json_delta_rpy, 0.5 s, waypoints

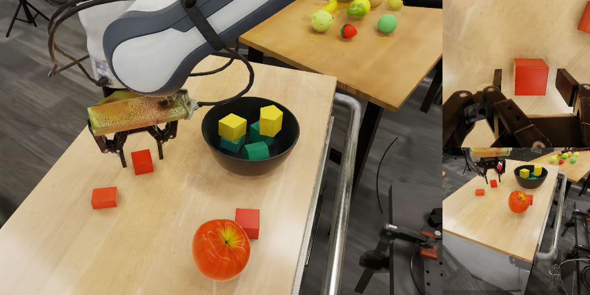R 666 -19 28, -3 1 -100, 84 55 -1, 59. Camera 389 438 549, 20 -69 -69, -96 -28 0

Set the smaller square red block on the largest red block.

{"arm": {"position": {"x": -0.6, "y": -1.2, "z": -3.3}, "rotation": {"roll": -0.4, "pitch": -1.3, "yaw": -0.2}, "grip": 0.67}}
